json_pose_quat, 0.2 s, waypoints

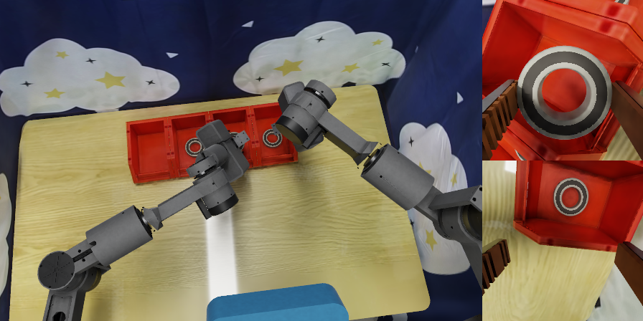R 534 -136 144, 22 2 -97, 95 21 22, 68. L 531 8 96, 47 -24 -85, -83 -44 -34, 54. Camera 145 35 1051, 33 -4 -94, -12 -99 0
{"right": {"position": [0.534, -0.136, 0.144], "rotation": [0.080, 0.622, 0.775, 0.079], "gripper": 0.068}, "left": {"position": [0.531, 0.008, 0.096], "rotation": [0.029, -0.804, 0.526, -0.276], "gripper": 0.054}}

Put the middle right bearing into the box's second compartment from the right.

{"left": {"position": [0.538, 0.006, 0.084], "rotation": [0.029, -0.803, 0.528, -0.275], "gripper": 0.040}}
